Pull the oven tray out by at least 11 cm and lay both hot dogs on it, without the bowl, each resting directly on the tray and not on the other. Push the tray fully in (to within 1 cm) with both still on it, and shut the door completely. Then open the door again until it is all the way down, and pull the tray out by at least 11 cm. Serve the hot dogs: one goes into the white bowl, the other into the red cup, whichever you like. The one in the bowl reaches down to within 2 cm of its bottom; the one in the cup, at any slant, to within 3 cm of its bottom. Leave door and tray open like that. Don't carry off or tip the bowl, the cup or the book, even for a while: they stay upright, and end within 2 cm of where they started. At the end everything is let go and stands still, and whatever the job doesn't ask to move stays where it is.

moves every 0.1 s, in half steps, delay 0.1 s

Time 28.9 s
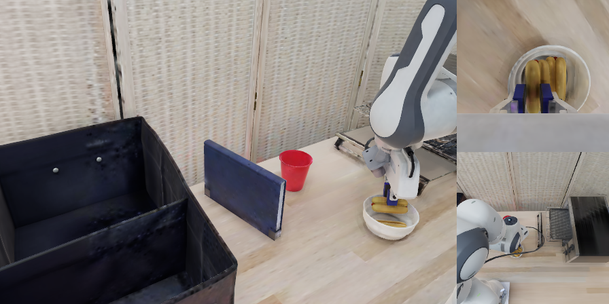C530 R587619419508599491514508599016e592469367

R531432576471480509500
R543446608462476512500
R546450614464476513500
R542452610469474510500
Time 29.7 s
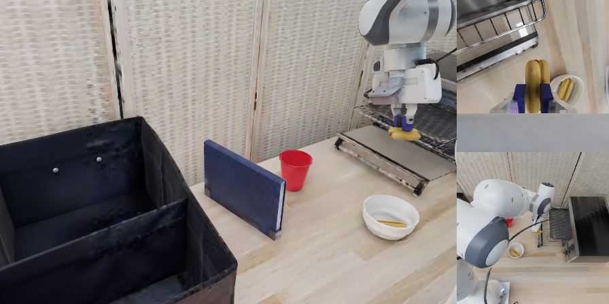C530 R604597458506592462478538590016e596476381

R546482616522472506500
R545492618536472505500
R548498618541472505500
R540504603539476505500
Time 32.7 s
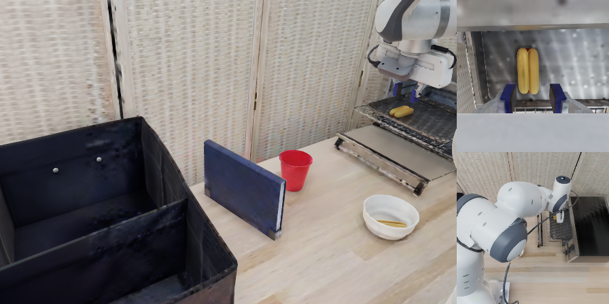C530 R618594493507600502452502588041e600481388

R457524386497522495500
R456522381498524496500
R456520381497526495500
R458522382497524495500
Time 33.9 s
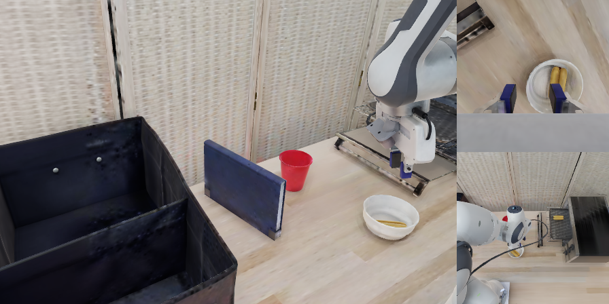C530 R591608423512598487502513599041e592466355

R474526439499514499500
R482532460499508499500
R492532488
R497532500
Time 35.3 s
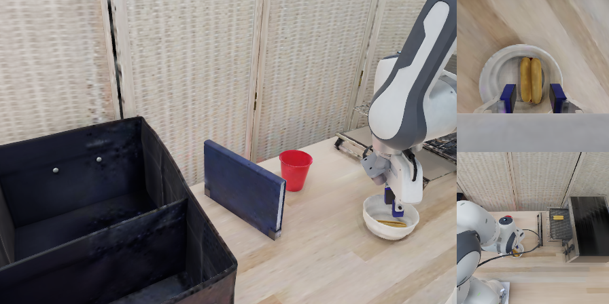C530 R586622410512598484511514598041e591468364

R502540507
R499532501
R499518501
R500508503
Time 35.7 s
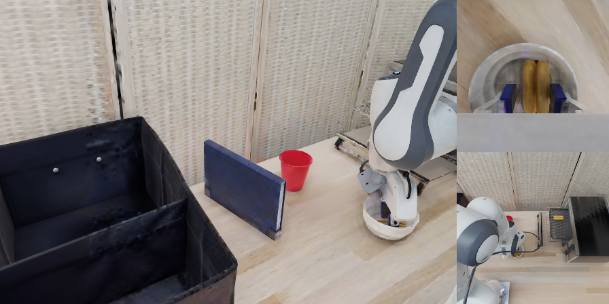C530 R586631410512598484511514598041e590473376

R500500503501500501494
R500500500500500500494
R500500500500500500488
R500500500500500500488
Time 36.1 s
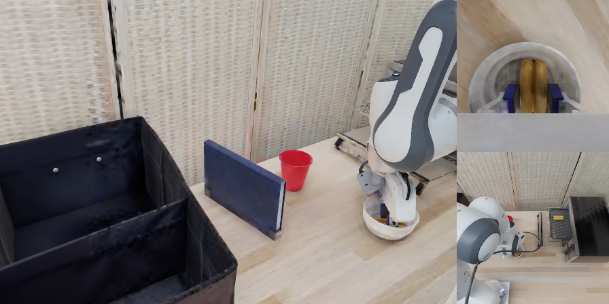C530 R586631411512598484511514598032e590474377

R500500500500500500488
R500500500500500500488
R500500500500500500494
R500500500500500500494
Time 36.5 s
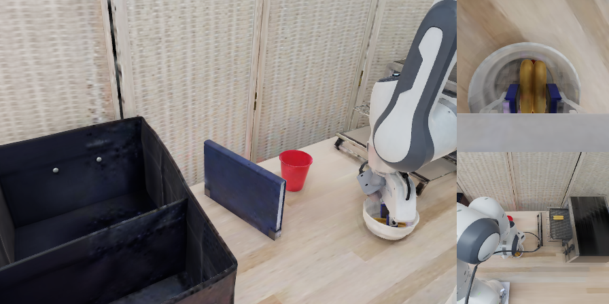C530 R586631411512598484511514598032e590474377

R500500500500500500494
R500500500500500500504
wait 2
R501476501
R500452503
R508420512500498500500
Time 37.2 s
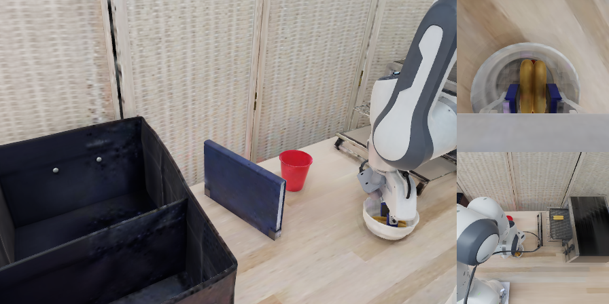C530 R586628411512598485511514598032e591472374

R515410522499494501500
R541424556496484504500
R561442584492476506500
R575458605491474508500
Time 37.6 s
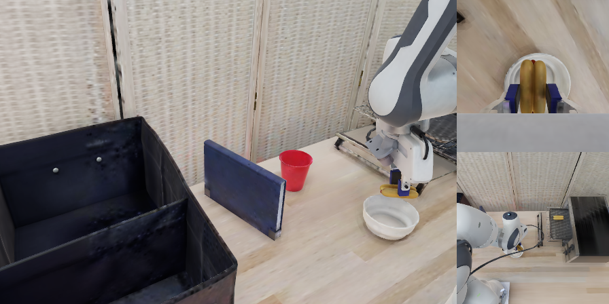C530 R591611419512598486502514599032e592466356

R574458606491474508500
R570458602493472507500
R572458602495472506500
R575464605497472506500
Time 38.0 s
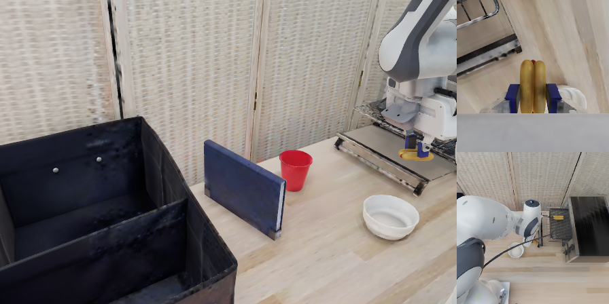C530 R607602441510598483481518596032e595468363

R573468608500472506500
R573476608507470504500
R574486609514470502500
R568504598523474499500
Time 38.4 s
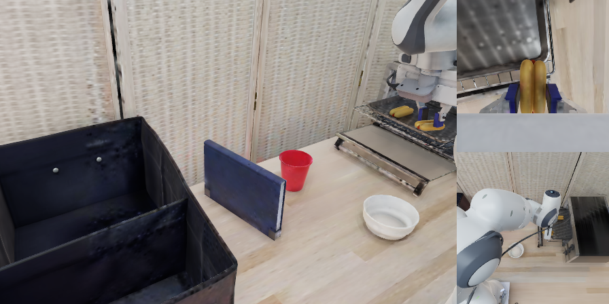C530 R622595463511599490460514590032e599472374

R560516589527478500500
R539536556520486499500
R523548534510492501500
R505546515
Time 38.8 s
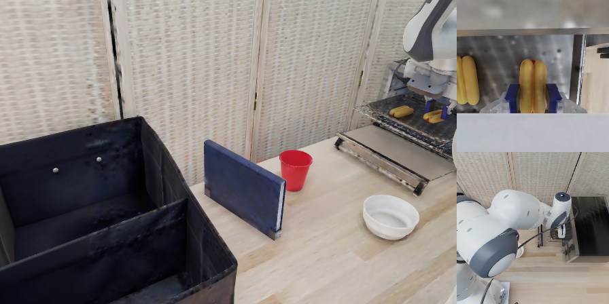C530 R633599478512599506448501585032e602477382

R500536508
R500516500
R499504501
R500504500
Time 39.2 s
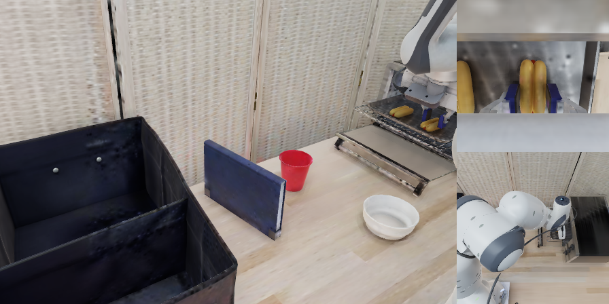C530 R634604479512599507447500585032e603480386

R500504500
R500504500
R500504500
R500504500
R500504500
R500504500500500500515
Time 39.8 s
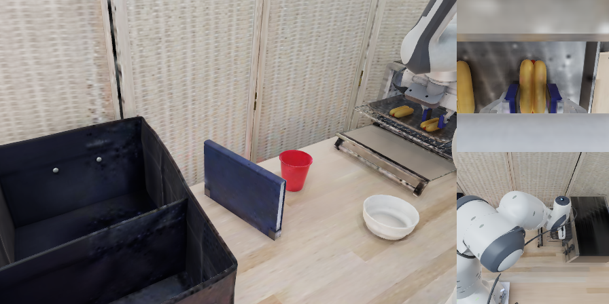C530 R634604479512599507447500585032e604480386

R500504500500500500515
R499502501500500500509
R499496501
R500496500
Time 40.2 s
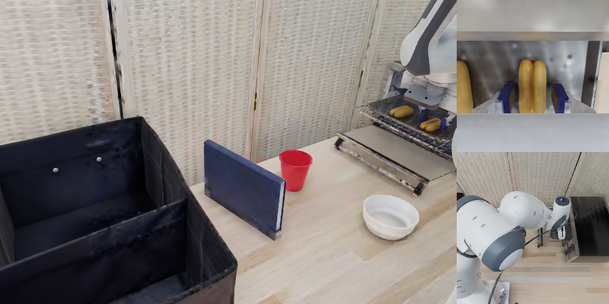C530 R633605479512599507447500585045e604480387

hold
R491476492
R481454488
R455452478499500504474
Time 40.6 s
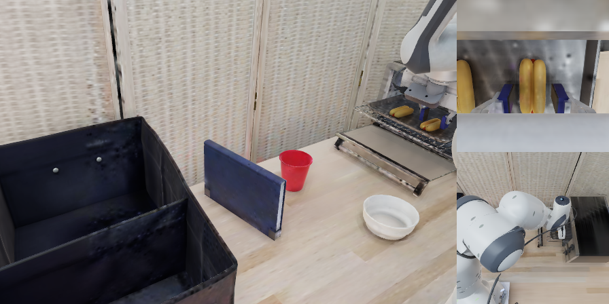C530 R633603479511599507447500585045e603479385

R436468470496500507474
R412500464492500512486
R400512462490500515500
R416532471492500512500
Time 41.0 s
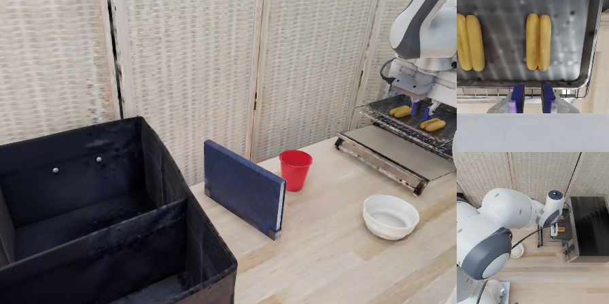C530 R618598473505600503447500585020e600475378

R445548480495500509500
R484562494
R502566504
R522540517504500496500
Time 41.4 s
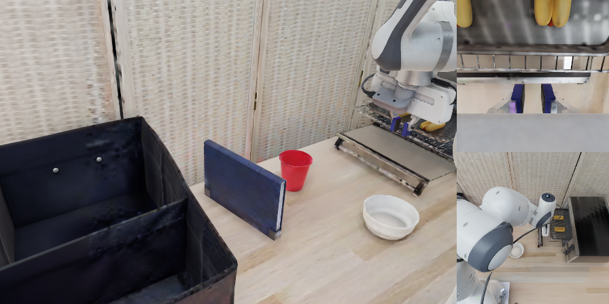C530 R608608469500600499447501585020e598476381

R534516525507500493500
R541498529508500488500
R544498529509500487500
R557498538512500481500
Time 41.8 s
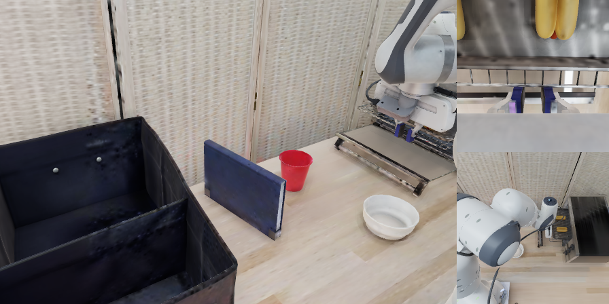C530 R615611473505600503447500585020e600480386

R569504546513500477500
R578508551516500474500
R577506552516500474500
R565504542513500479500
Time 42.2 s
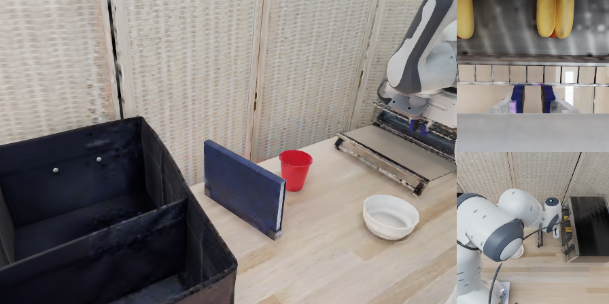C530 R628612482520597513447500585020e599483391

R552502535510500482500
R537502525508498488500
R527502518505498491500
R519502514
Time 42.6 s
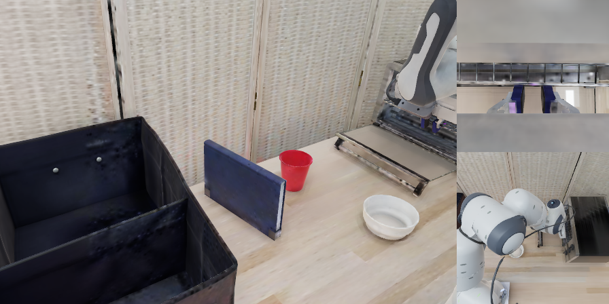C530 R638612488530594519446500584020e598487395

R519500514
R513500509
R506500505
hold
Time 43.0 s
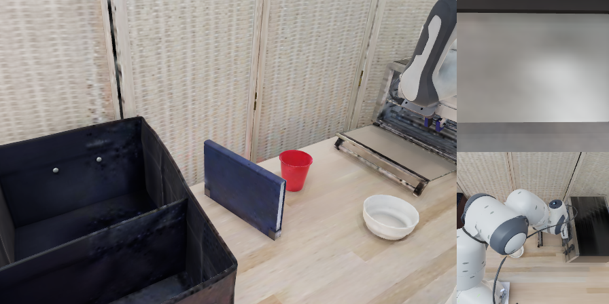C530 R641612490531593520446500584020e599488397

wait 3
R482496490
R463494478
R440490460498492496500
R432490453495484493500
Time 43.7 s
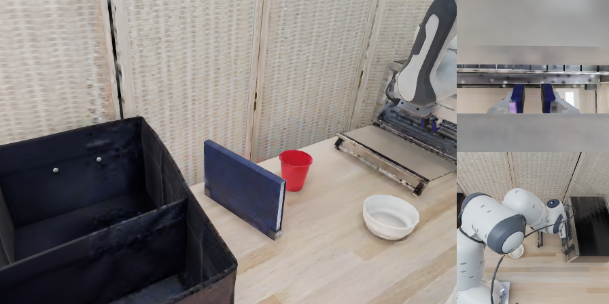C530 R634611486531593520444501583020e596486395

R442498457489470488540
R454506464485456484540
R467510474482450481540
R467510474481448483526
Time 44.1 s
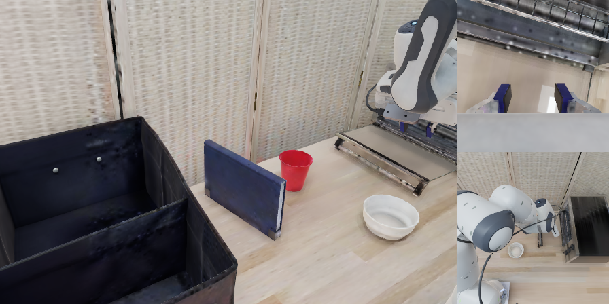C530 R624612480534592519426514566060e591483391

R467508476481448483514
R469508475481448483500
R470508476481446483500
R470508476481446483500
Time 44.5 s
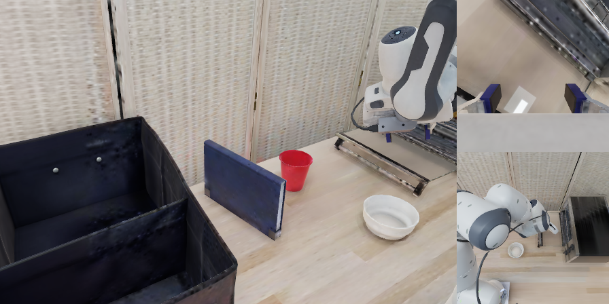C530 R616615475538590521409533524079e588482390

R469508475481448483500
R469508475482448481500
R469508475483448483500
R470510476482450484500
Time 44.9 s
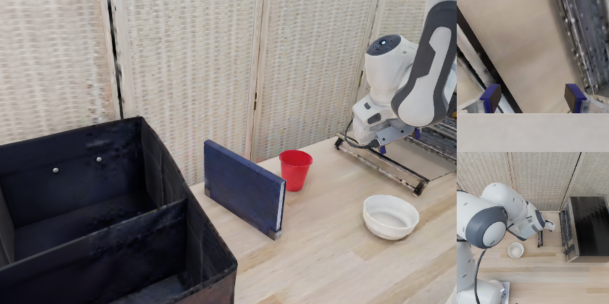C530 R611616471541588523411545487079e586482389

R473514479485458487500
R475516483487464488500
R484532488491476492500
R493546493496486496500
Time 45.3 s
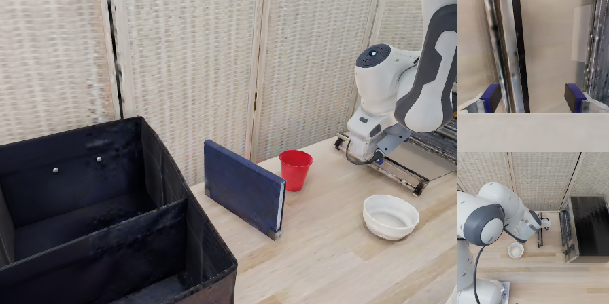C530 R605619467542587526424550458079e584482389

R499546499499494499500
R500534500
R504516504
R509508505
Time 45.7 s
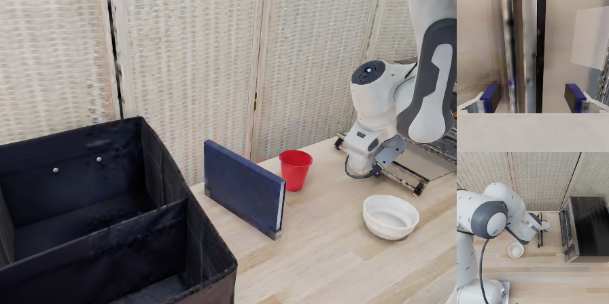C530 R605627467543587526427550454079e581487394

R513506506
R510506506
R506504503
R500504500
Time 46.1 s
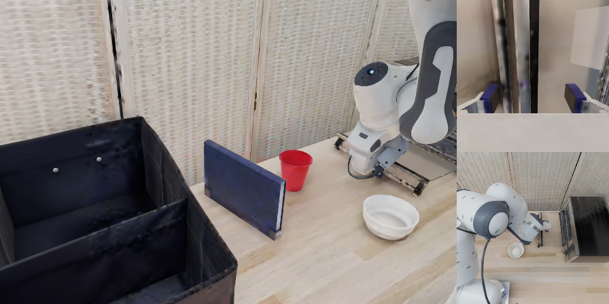C530 R607628469543587526427550454079e581488396

hold
hold
hold
hold
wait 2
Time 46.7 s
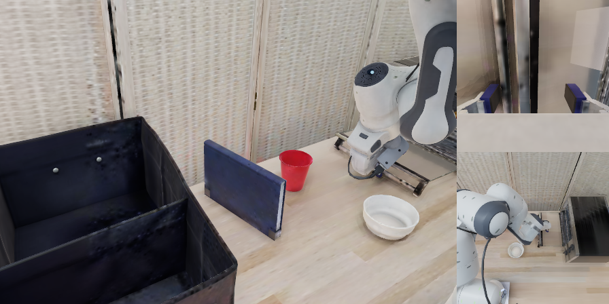C530 R607629469542587526427550454079e581489396

R506500503
R512502505
R509496505
R504490504
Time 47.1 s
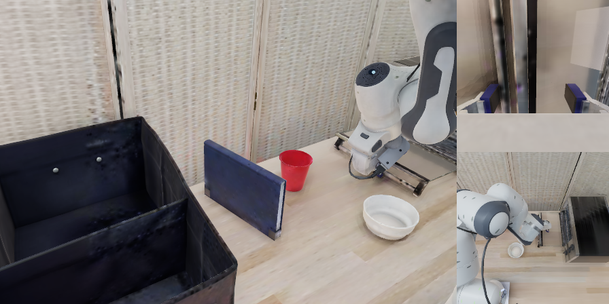C530 R608629469542587526427550454079e582489396

R503480503
R503470503
R503456503
R506450503
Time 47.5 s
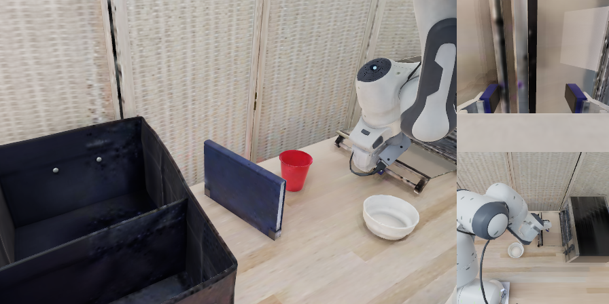C530 R608625469542587527427550453080e583486394

R509438505
R513432506
R518426510
R523424513
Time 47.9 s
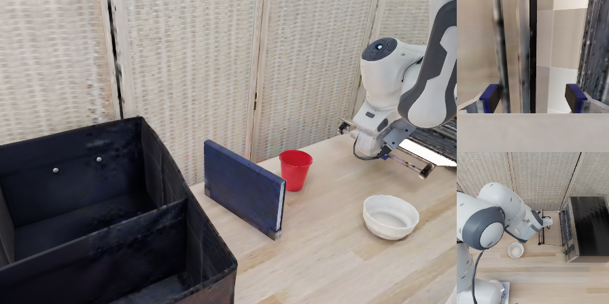C530 R608614469542587527427550454080e587479386

R531424517
R536426519
R542430525
R547436529
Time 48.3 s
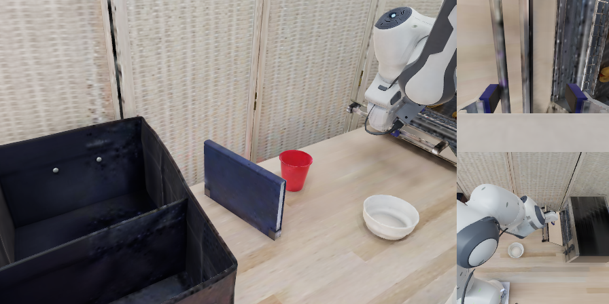C530 R615597474542587527427550454080e592474377

R542448525500500500483
R534460519500500500483
R528470514497500500475
R528472517497500500483
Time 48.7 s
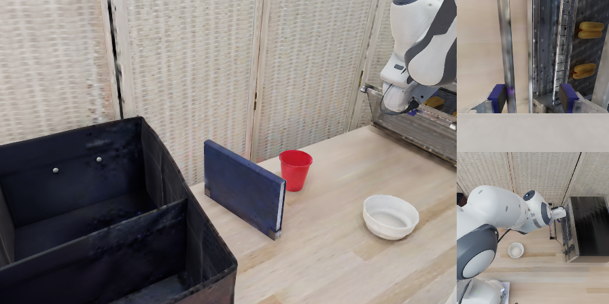C530 R622589478542586527427550454060e594472374

R529478518499500501475
R528484517500500500483
R524492516500500500477
R522494517500500500485
